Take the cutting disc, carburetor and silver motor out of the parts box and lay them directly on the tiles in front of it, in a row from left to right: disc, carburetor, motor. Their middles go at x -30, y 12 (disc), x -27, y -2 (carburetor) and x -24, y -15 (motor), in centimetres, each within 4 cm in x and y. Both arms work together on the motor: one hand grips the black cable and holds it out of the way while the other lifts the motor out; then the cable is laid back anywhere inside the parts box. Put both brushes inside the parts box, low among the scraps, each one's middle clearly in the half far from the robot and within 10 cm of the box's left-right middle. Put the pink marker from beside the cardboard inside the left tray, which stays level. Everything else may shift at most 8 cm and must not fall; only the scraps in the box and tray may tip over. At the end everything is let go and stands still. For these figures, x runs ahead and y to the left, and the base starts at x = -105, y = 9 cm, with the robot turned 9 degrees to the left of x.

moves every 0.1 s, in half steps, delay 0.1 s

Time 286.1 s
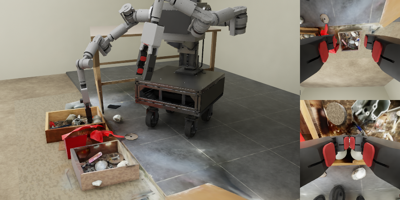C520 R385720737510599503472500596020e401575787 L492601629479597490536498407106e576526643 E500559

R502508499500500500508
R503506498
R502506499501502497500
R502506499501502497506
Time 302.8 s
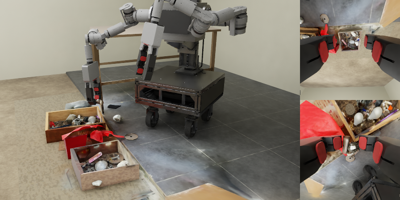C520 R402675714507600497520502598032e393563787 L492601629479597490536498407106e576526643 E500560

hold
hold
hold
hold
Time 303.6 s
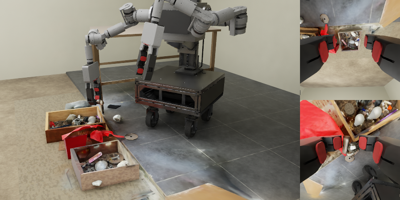C520 R402676715507600498520501598032e394563787 L492601629479597490536498407106e576526643 E500560

hold
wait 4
R504510502e503506501
R516536512502502503490e511522503
R532566523505504504490e524544505
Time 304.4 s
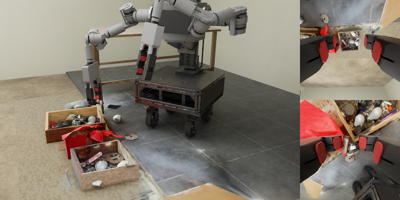C520 R402677716505600498521501598032e394565787 L492601629479597490536498407106e576526643 E500560

R554592534505506504490e535562512
R577606541504508502490e547572522
R595608545501508502490e557576532
R612604546500510500490e565576541
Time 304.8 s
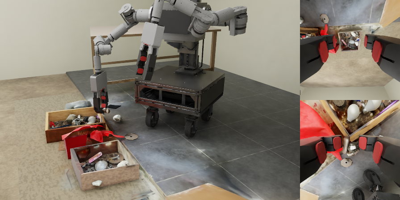C520 R414697724502600501526498597032e402577791 L492601629479597490536498407106e576526643 E500560

R620592549498510497490e571568547
R620574544495510496490e568558551
R608556540495512496490e562544548
R584536530497510495490e549530537
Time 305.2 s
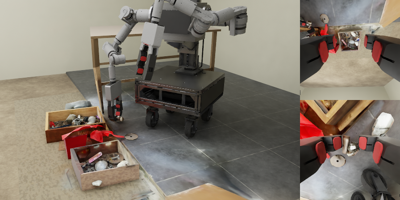C520 R438716734504600499533499594032e416591800 L492601629479597490536498407106e576526643 E500560

R552518519498506497490e531518522
R518506503e513506506
hold
hold
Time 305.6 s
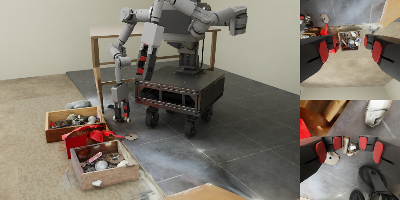C520 R448720738507600498537499593032e422595806 L492601629479597490536498407106e576526643 E500560

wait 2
R501512497
R502524496
R502526496
R502526496
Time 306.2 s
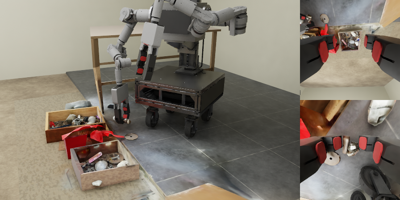C520 R448723737507600498538500593032e423595805 L492601629479597490536498407106e576526643 E500560

R502526496
R501526495
R502518496
R500512500
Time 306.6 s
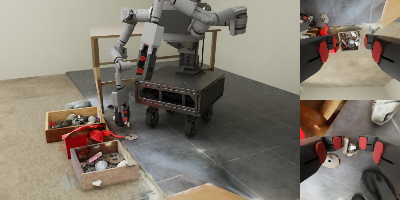C520 R448728736507600498538500593031e424596803 L492601629479597490536498407106e576526643 E500560

R500514500
R500514500
R500514500
R500506500501500502539
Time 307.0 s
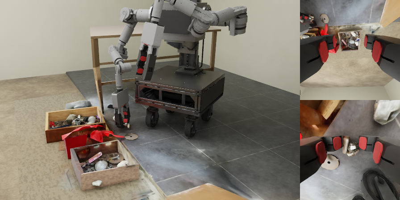C520 R449731736507600497538500593031e425597802 L492601629479597490536498407106e576526643 E500560

R502496499501500502539
R500494500500500500540
R500494500500500500540
R498490501500500500540
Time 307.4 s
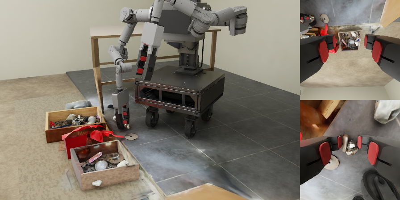C520 R449731735506600497537500593078e425597802 L492601629479597490536498407106e576526643 E500560

R498488501500500500512
R500450500500500500519
R501410502
R498400501
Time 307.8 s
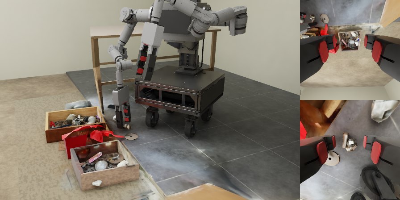C520 R450723735507600497537500593106e424596803 L492601629479597490536498407106e576526643 E500560

R495400503
R498400504
R498400501
R498442501
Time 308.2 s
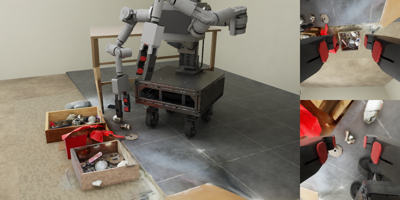C520 R450701735507600497537500593106e419593804 L492601629479597490536498407106e576526643 E500560

R498486501
hold
hold
hold
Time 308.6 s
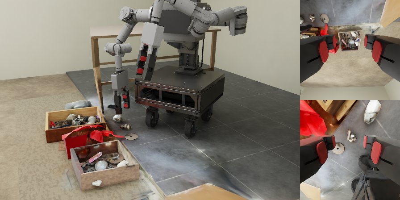C520 R449695733506600496537501593106e418592802 L492601629479597490536498407106e576526643 E500560

hold
hold
hold
hold
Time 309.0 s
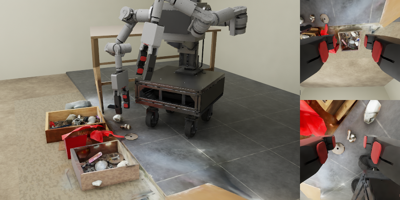C520 R449695733506600496537501593106e418592802 L492601629479597490536498407106e576526643 E500560

hold
hold
hold
hold
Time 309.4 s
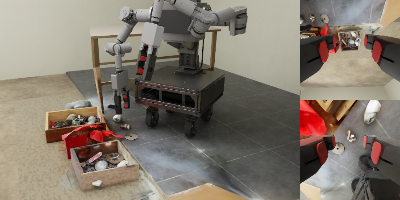C520 R449695733506600496537501593106e418592802 L492601629479597490536498407106e576526643 E500560

hold
hold
hold
hold
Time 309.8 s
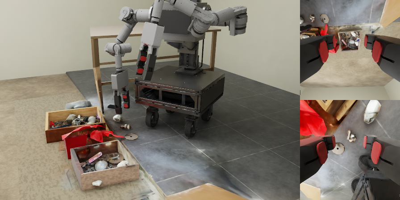C520 R449695733506600496537501593106e418592802 L492601629479597490536498407106e576526643 E500560

done
